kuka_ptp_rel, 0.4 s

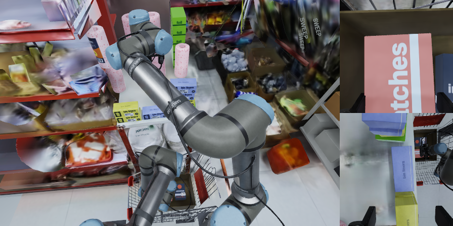R joints -54 -111 -56 -101 92 127, 593 23 244, -1 2 -100, -100 2 1, 78. L joints -117 -190 -96 22 102 -28, 355 -19 -682, 21 11 -97, 3 -99 -11, 88. Camera -93 -55 830, 64 -3 -77, -8 -100 -3

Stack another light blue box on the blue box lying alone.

R: PTP_REL {A1 -8.43, A2 2.78, A3 -1.20, A4 -2.01, A5 -0.45, A6 -6.19}
R: GRIP(78.7)
